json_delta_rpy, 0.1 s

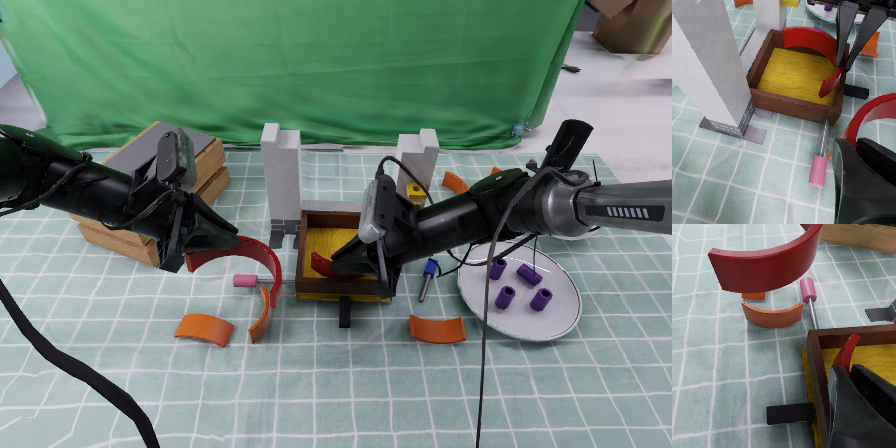R 351 11 81, 9 79 -61, 99 -11 0, 7. L 348 158 132, 19 -75 -63, -97 -25 0, 8. Camera 12 29 517, 69 -2 -73, 1 -100 3

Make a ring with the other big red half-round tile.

{"right": {"position": {"x": -0.1, "y": -0.8, "z": -1.2}, "grip": 0.00}, "left": {"grip": 0.00}}
